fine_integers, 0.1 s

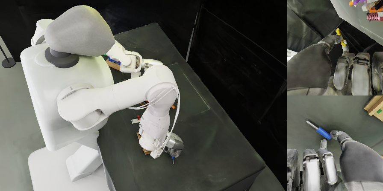R 344 -337 11, -1 -19 -98, -88 46 -8, 20, tips -47 -81 197, -44 -108 196, -27 -77 97, -8 -80 92, 11 -86 81. L 468 -28 161, 20 -84 -50, 95 30 -13, 8, tips -43 85 191, -44 101 190, -27 78 98, -5 79 94, 13 85 84. Camera -59 -776 1223, 29 53 -80, 89 -46 1
34407,-33665,1115,15614,-25892,2366,2021,-4733,-8116,19654,-4423,-10821,19614,-2719,-7692,9668,-756,-7952,9160,1130,-8643,8140,46806,-2838,16089,12499,18409,-8687,808,-4258,8465,19094,-4441,10070,19011,-2656,7785,9849,-539,7937,9373,1254,8542,8417

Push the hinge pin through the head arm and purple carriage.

34417,-33643,925,15661,-25871,2376,1101,-4555,-8456,19489,-4275,-10414,19447,-2720,-7693,9667,-752,-7947,9166,1129,-8644,8139,46805,-2837,16087,12484,18410,-8677,0,-4294,8405,19128,-4466,10146,19050,-2657,7786,9849,-539,7937,9372,1254,8543,8416
